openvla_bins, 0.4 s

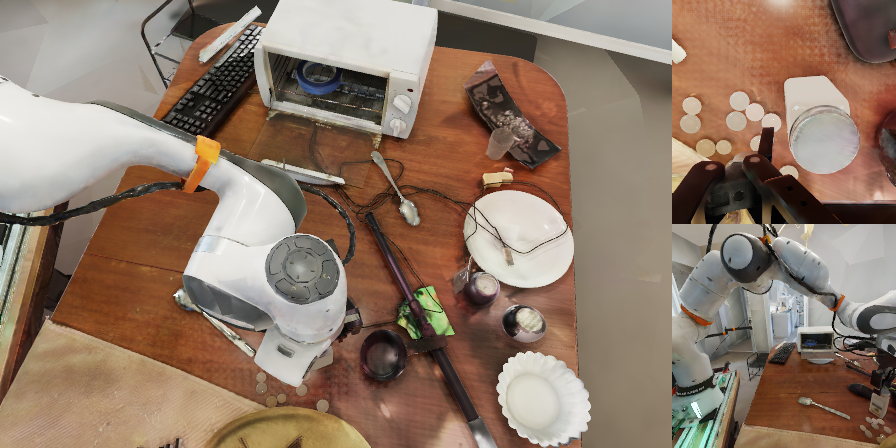R -30 195 713, 0 44 90, 96 -24 12, 69. Camera 836, 0 -45 -89

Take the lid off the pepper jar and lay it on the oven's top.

128 128 128 128 128 128 198
